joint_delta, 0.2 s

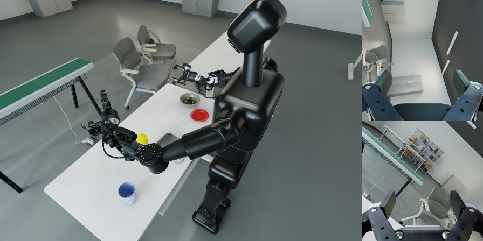R joints 35 -28 38 48 22 28 18, 587 -319 286, 97 22 7, 12 -75 65, 87. L joints -54 32 -33 -45 23 -28 -28, 616 242 414, 83 -53 17, -16 7 99, 87. Camera -117 664 1010, 39 -59 -71, -83 -55 0

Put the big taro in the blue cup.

R493485496526500473496472 L528534501431503549505500
